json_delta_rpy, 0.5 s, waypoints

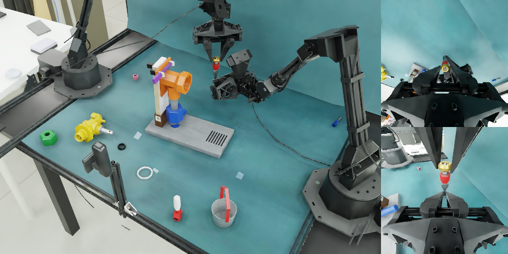R 207 38 68, 32 90 -29, 94 -34 0, 6. L 213 49 153, -1 -2 -100, 65 -76 0, 26. Camera -682 -439 796, 61 40 -69, 55 -84 0

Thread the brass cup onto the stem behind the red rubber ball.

{"right": {"position": {"x": -0.1, "y": -0.3, "z": -0.4}, "rotation": {"roll": 0.1, "pitch": 0.0, "yaw": -0.1}, "grip": 0.00}, "left": {"position": {"x": -0.4, "y": -0.8, "z": -16.1}, "rotation": {"roll": -0.2, "pitch": -0.1, "yaw": 0.0}, "grip": 0.29}}
